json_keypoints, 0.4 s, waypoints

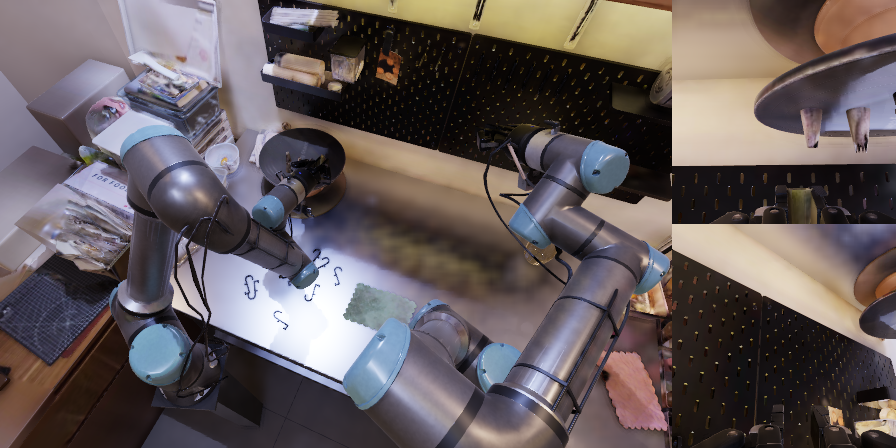R 479 -328 453, 81 32 -48, -36 93 0, 23. L 595 62 205, 88 -37 -29, 39 92 0, 18. Camera -192 -24 1038, 56 3 -83, 6 -100 0
{"right": {"points": [380.8, -365.8, 511.6, 486.3, -347.6, 453.4, 470.8, -307.7, 453.5]}, "left": {"points": [489.0, 106.5, 239.7, 602.2, 79.3, 204.7, 587.2, 43.9, 204.7]}}

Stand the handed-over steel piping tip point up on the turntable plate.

{"right": {"points": [380.9, -365.6, 511.9, 486.5, -347.9, 453.4, 470.6, -307.0, 453.5]}, "left": {"points": [483.6, 135.6, 230.4, 595.3, 107.1, 195.6, 588.7, 88.1, 195.6]}}
